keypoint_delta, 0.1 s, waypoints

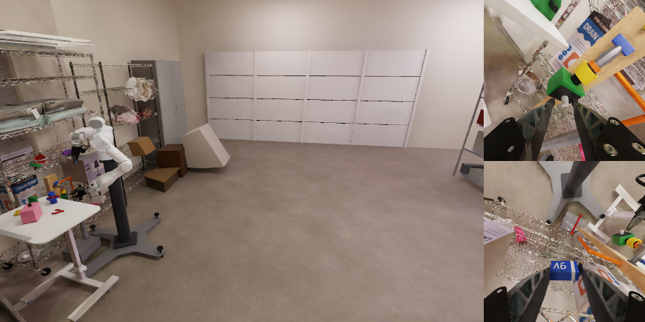R -1635 876 2303, -18 97 -15, 25 -11 -96, 46. L -1534 1095 2010, -94 33 -6, -29 -69 66, 34. Camera 1026, 0 35 94, 100 0 0

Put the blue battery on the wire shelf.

R481460550510495456486505544 L511499487499484520489480500
